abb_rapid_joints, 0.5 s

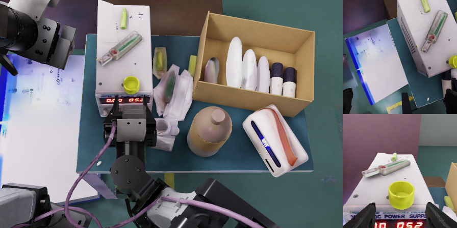R joints 69 110 36 72 49 1, 270 115 171, 94 34 -2, 34 -94 1, 49. L joints 12 75 90 -79 6 12, 277 272 311, 46 0 -89, -2 -100 -1, 90. Camera 4 0 863, 36 4 -93, 31 -95 8
T_ROB_R: MoveAbsJ [68.7,110.1,35.7,72.4,48.5,1.0], vmax, fine, tool0;
T_ROB_R: g_MoveTo 49.3;
T_ROB_L: MoveAbsJ [12.1,74.7,90.2,-78.6,5.9,12.2], vmax, fine, tool0;
T_ROB_L: g_MoveTo 89.6;

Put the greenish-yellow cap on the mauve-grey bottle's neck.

T_ROB_R: MoveAbsJ [64.5,121.2,41.8,84.9,44.6,-4.5], vmax, fine, tool0;
T_ROB_R: g_MoveTo 48.4;
